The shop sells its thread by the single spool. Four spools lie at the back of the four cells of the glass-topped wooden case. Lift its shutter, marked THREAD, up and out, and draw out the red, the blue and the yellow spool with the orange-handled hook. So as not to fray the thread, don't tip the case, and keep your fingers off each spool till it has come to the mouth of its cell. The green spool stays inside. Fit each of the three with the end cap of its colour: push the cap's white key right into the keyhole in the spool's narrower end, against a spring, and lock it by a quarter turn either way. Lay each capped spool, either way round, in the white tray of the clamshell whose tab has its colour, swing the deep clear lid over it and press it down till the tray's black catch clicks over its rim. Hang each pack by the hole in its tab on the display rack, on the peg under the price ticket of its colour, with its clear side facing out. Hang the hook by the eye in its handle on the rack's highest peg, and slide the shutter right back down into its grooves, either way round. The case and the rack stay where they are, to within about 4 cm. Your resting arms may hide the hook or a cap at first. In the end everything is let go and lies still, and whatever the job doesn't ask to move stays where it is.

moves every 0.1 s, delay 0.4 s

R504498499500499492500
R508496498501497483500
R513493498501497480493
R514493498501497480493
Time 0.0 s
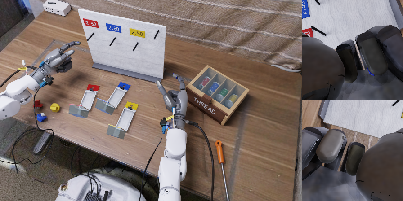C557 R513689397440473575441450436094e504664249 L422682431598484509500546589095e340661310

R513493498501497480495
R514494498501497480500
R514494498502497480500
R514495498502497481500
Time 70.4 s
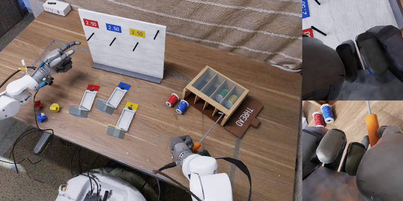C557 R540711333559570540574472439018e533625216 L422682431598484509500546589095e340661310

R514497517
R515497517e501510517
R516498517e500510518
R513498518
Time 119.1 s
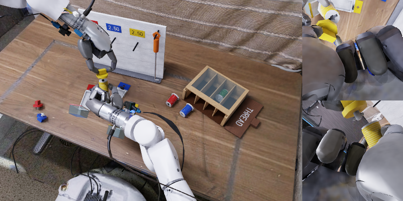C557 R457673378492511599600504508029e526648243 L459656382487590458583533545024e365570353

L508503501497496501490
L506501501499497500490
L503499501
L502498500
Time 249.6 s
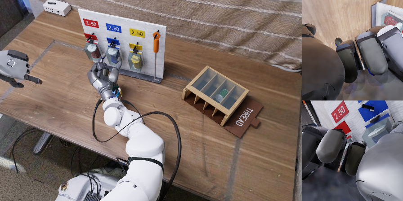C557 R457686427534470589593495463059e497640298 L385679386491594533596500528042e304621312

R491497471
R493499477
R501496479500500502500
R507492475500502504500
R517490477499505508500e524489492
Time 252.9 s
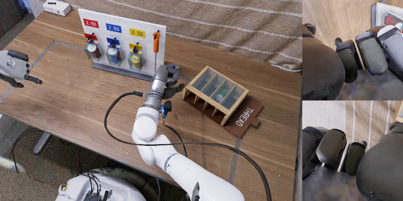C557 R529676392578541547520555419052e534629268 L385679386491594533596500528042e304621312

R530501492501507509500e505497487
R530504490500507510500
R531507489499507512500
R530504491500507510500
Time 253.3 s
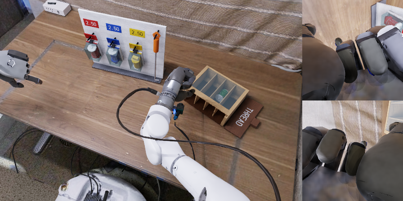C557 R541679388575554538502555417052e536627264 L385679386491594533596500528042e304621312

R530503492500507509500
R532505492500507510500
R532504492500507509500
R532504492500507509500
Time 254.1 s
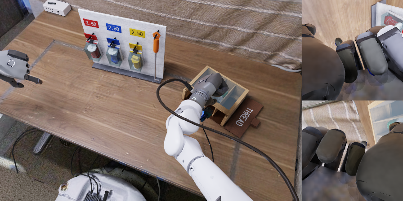C557 R565687380560577522468548419052e540622258 L385679386491594533596500528042e304621312

R533509492500507509500
R533510492500507509500
R533512492500507510500
R533513492500508510500e498504502
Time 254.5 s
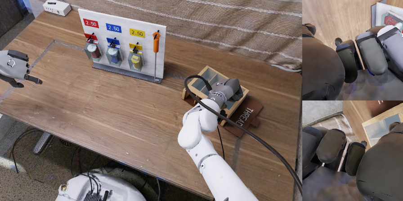C557 R577692377548586516453541422052e541620257 L385679386491594533596500528042e304621312

R532514493500507509500e497506505
R530519492500507510500
R528521490499507509500
R520511495500504506500
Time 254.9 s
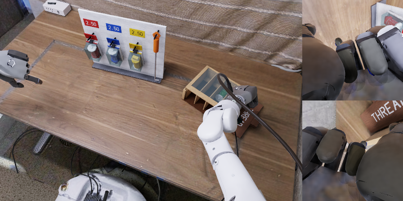C557 R589698373536593510439532427052e541619258 L385679386491594533596500528042e304621312

R515508498500503505500
R515508498500504505500
R515508498500504504500
R512506499501502503500
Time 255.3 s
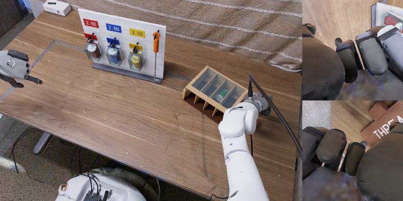C557 R600705370524597506429522433052e540621261 L385679386491594533596500528042e304621312

R509504500501502503500
R508503499500502502500
R506502500500501502500
R505503500500501502500
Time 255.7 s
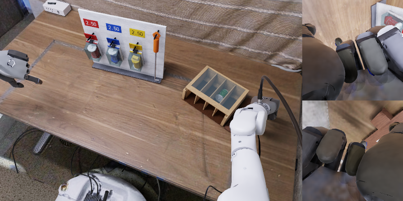C557 R606709368517598505424517437052e538622264 L385679386491594533596500528042e304621312

R507503499500502502500
R506503500
R504501501501501501500
R501499502
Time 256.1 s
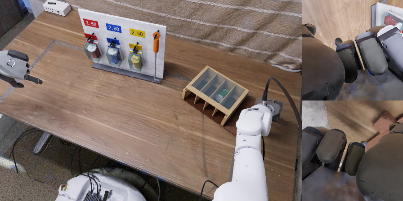C557 R608711368514599505423514438052e537623267 L385679386491594533596500528042e304621312

R500498502
R500499502
hold
hold
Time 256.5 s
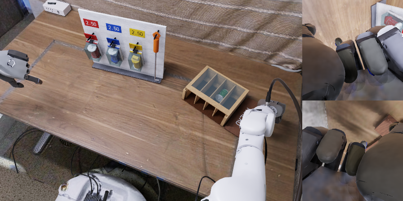C557 R610713367512599505421512440052e536623269 L385679386491594533596500528042e304621312

hold
hold
hold
hold
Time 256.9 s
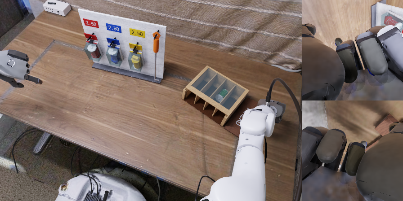C557 R610712368512599505421512440052e536624270 L385679386491594533596500528042e304621312

R500508499
R500514499
R498518498
R497513498
R498511498
R499510498
R499511497
R498511497
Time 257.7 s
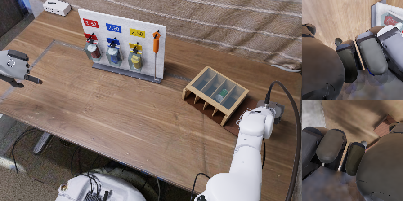C557 R611716368512599506421513440052e535625272 L385679386491594533596500528042e304621312

R499511497
R499511497
R499509498
R498506498499499500460
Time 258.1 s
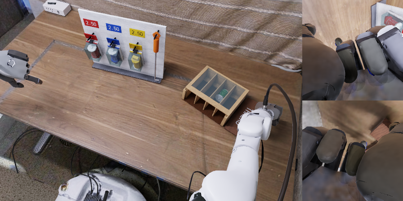C557 R611719368512599506421513440052e533627273 L385679386491594533596500528042e304621312

R499503498499499500460
R500502498499500500469
R500502498499500500469
R500502498499500500469
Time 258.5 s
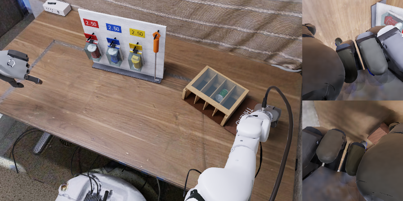C557 R610721368512599506421513440043e532628275 L385679386491594533596500528042e304621312

R500502498
R500502498
R499502499
R500501499
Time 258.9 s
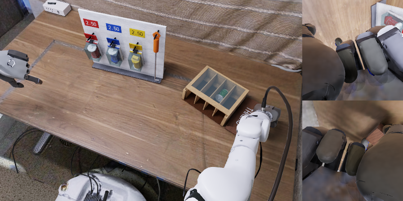C557 R610722368512599505421513439034e532628275 L385679386491594533596500528042e304621312

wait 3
R502489497
R505477495
R511469495500498495490
R515465497500496491490
R515467500500494488490
R515469500499493485490
R513470502498491483490
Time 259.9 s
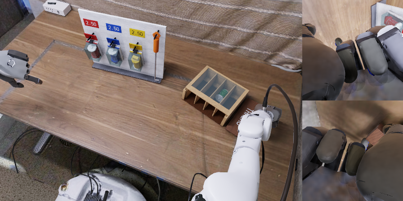C557 R611718365513599503422512439034e534626271 L385679386491594533596500528042e304621312

R510471505499490483490
R508471507500490484490
R506472507499491484490
R503473509500490484490
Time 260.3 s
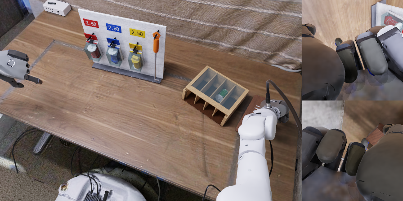C557 R616707364531595501431523431034e539622264 L385679386491594533596500528042e304621312

R499473512500489484490
R496475511500489484490
R493476512500489485490
R490477513501488485490
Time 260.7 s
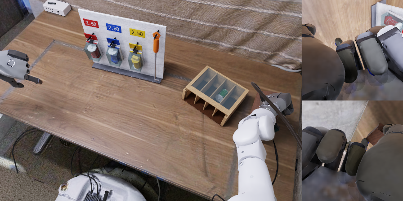C557 R619697366552585505449536422034e540620260 L385679386491594533596500528042e304621312

R488478513501488485490
R484479512501488485490
R481480513501488486490
R478481513500487486490
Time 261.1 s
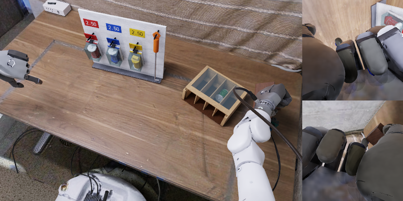C557 R618688370569571514472544415034e541619257 L385679386491594533596500528042e304621312

R476482513500487486490
R473483512501487486490
R470485512501486487490
R467489511501486487490
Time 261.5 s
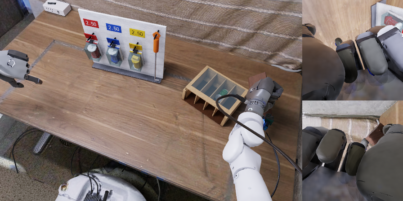C557 R611680375580554527498548412034e542619254 L385679386491594533596500528042e304621312

R467490509501487487490e499506493
R479494505501492493490
R478496504501492494490
R470494506501489490490
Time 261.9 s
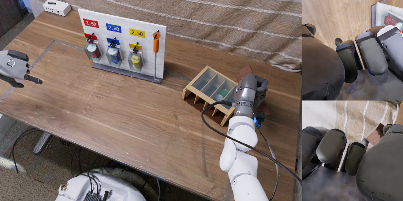C557 R599674380582537543524546415034e542619252 L385679386491594533596500528042e304621312

R475496505501491493490
R475500503500491493490
R467500504500489490490
R472501503501491493490
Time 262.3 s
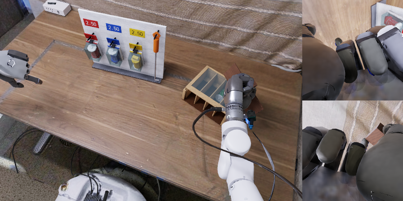C557 R589672382580525555542541419034e541621250 L385679386491594533596500528042e304621312

R473503502501491493490
R470504501500490492490
R471506501500490493490
R484502501500494496490
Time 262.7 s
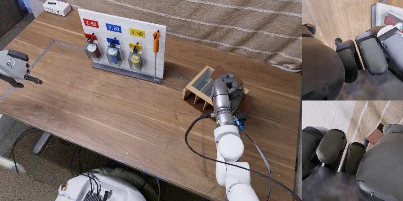C557 R577673384574516566558535426034e541622250 L385679386491594533596500528042e304621312

R487501501500496497490
R485501501501495496490
R485501500501495497490
R487502501500496497490
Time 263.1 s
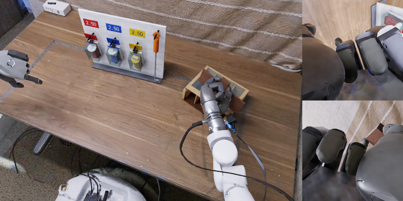C557 R567675383567508574570528434034e540624250 L385679386491594533596500528042e304621312

R489500501500497498490
R491498501501497498490
R491498501501497498490
R492499501501498498490
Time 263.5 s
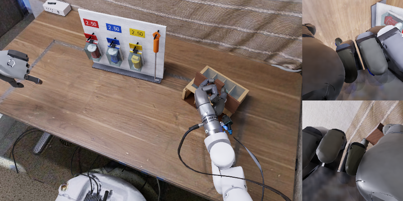C557 R561677383562505578575524438034e540625250 L385679386491594533596500528042e304621312

R492499501501498499490
R494499501500498499490
R496498501
R498497502e499504498
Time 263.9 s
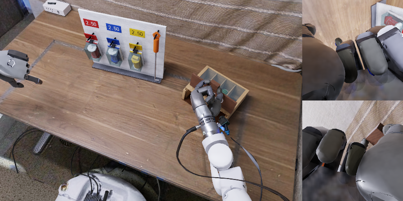C557 R558677383560503580578522441034e540625250 L385679386491594533596500528042e304621312

R499496502e499504498
R499496501
R497498501
R498496502
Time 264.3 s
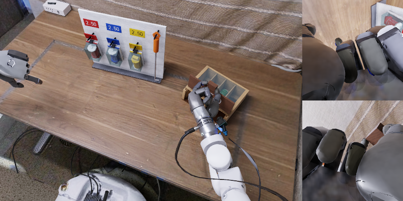C557 R556678383559503581579520442034e539626250 L385679386491594533596500528042e304621312

R500496501
R500498501
hold
hold
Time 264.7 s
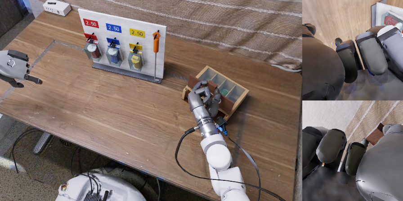C557 R556678383559503581579521442034e539626250 L385679386491594533596500528042e304621312

hold
hold
hold
R500507499501498500504
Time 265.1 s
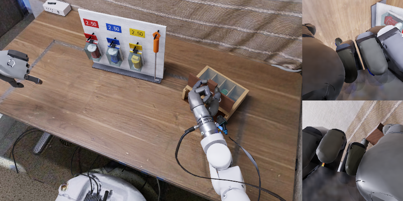C557 R556677383558502581579521443034e539627250 L385679386491594533596500528042e304621312

R499512499502497501500
R499512499
R498511500
R499509500501499500500
R499507500
R499508500
R499507500
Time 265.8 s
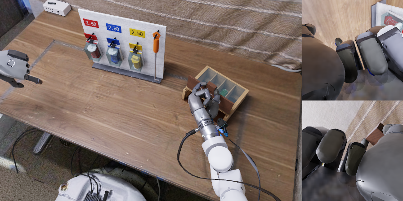C557 R556681383556501583580522445034e537630252 L385679386491594533596500528042e304621312

R500506500
R499506500
R499507500
R499506500
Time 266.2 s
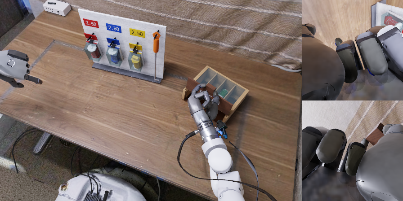C557 R556683383555500583581523446034e536633254 L385679386491594533596500528042e304621312

R500504500
hold
hold
hold
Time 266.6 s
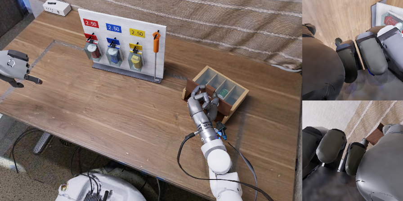C557 R556685383555500583581523446034e535634255 L385679386491594533596500528042e304621312

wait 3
R500509500
R499519500
R499524501
R498522501
R498516501
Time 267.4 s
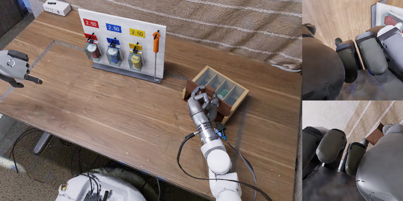C557 R556686383555500583581523446034e534636256 L385679386491594533596500528042e304621312

R498513501
R499511501
R499510500
R499508500e491509502
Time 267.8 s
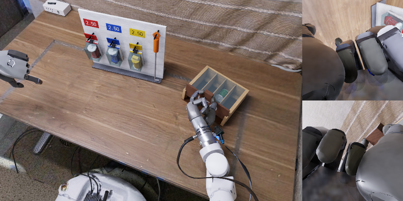C557 R556694383555501583581523446034e529642260 L385679386491594533596500528042e304621312

R499505501e495506499
R500506500
R500507500
R499508500e491507505
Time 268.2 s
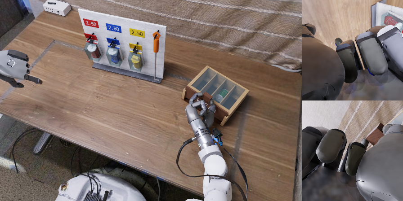C557 R556698383555500583581523446034e524646263 L385679386491594533596500528043e304621312

R499504501e496503501
Re501500498
Re504498497
Re504498497
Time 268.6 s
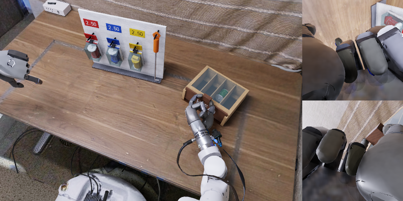C557 R556700383555501583581523446034e521649264 L385679386491594533596500528043e304621312

Re504498497
Re504498497
R500500501500501500516e504498497
R500500501500501500516e504498497
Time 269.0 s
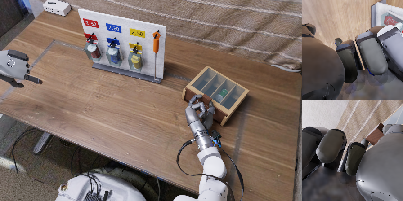C557 R556701383555501583581523446034e519650265 L385679386491594533596500528043e304621312

R500499500500500500508
R502500499
hold
hold
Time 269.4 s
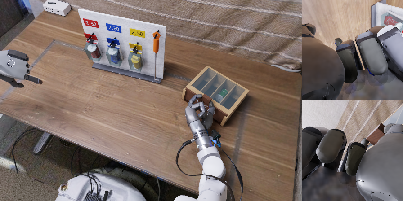C557 R555701383556501583581523445040e519650265 L385679386491594533596500528043e304621312

hold
R493492492
R486484484
R483480475
R485482476
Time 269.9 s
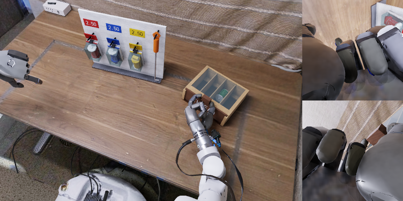C557 R556701383556501583580523445044e521649264 L385679386491594533596500528043e304621312

R486487479
R489491482
R490494485
R492496488
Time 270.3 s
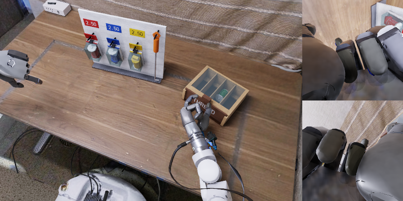C557 R550695378556500583580523445044e531641254 L385679386491594533596500528043e304621312

R493497490
R495497492
R496498493
R496498494
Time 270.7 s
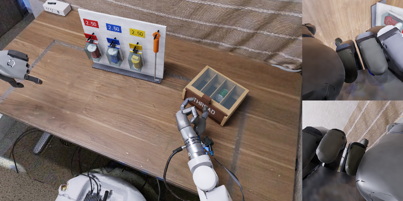C557 R545691372556500583581523445044e535635246 L385679386491594533596500528043e304621312

R495498494
R495498494
R497499495
R499501497
